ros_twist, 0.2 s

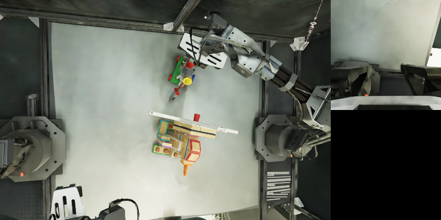R 293 -43 85, -1 0 -100, 38 92 -1, 22. L -106 304 198, -5 -1 -100, -99 -10 5, 53. Camera 144 198 711, -3 -24 -97, 1 -97 24

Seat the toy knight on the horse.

right_twist: {linear: {x: 0.021, y: -0.054, z: -0.004}, angular: {x: 0.00, y: 0.01, z: 0.22}}
right_gripper: {position: 0.000}
left_twist: {linear: {x: 0.000, y: 0.000, z: 0.000}, angular: {x: 0.00, y: 0.00, z: 0.00}}
left_gripper: {position: 0.054}
